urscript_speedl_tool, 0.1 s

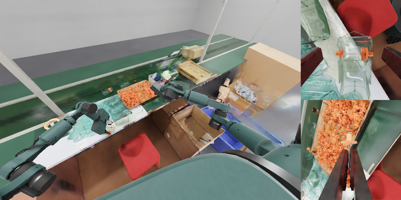R 60 591 632, -30 79 54, 78 53 -34, 2. L -277 700 370, 28 96 8, 5 7 -100, 76. Base. Head -21 47. Camera 769, 2 73 69, 100 -3 0

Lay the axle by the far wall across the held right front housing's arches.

speedl(in_tool([0.000, 0.000, 0.000, 0.00, 0.00, 0.00]), a=5) # right
rq_move(255) # right
speedl(in_tool([0.012, -0.005, -0.016, 0.00, 0.00, 0.00]), a=5) # left
rq_move(29) # left
set_base([0.000, 0.000, 0.00])
set_head([0.00, 0.00])
